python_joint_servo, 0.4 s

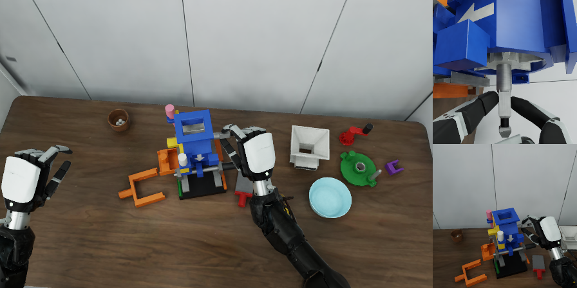R joints -32 -22 41 7 -36 10 -36, 528 -38 192, 64 66 -39, 44 10 89, 12, tips 0 139 178, -5 168 174, -16 123 108, -30 128 112, -51 130 118. L joints 4 40 13 -27 35 -3 2, 407 321 248, 66 -46 -59, 54 -26 80, 19, tips 45 142 166, 43 179 163, 39 129 100, 54 131 101, 76 130 103. Camera 102 -56 1005, 44 4 -90, 8 -100 0
right.servo_j([-0.557, -0.378, 0.718, 0.121, -0.627, 0.178, -0.628])
right.gripper.move(0.012)
right.move_thumb(0.000, 0.139, 0.178)
right.move_index(-0.005, 0.168, 0.174)
right.move_middle(-0.016, 0.123, 0.108)
right.move_ring(-0.030, 0.128, 0.112)
right.move_little(-0.051, 0.130, 0.118)
left.servo_j([0.064, 0.700, 0.229, -0.467, 0.610, -0.058, 0.030])
left.gripper.move(0.019)
left.move_thumb(0.045, 0.142, 0.166)
left.move_index(0.043, 0.179, 0.163)
left.move_middle(0.039, 0.129, 0.100)
left.move_ring(0.054, 0.131, 0.101)
left.move_little(0.076, 0.130, 0.103)

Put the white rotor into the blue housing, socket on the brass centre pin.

right.servo_j([-0.553, -0.361, 0.712, 0.121, -0.639, 0.177, -0.628])
right.gripper.move(0.000)
left.gripper.move(0.025)
left.move_thumb(0.044, 0.143, 0.166)
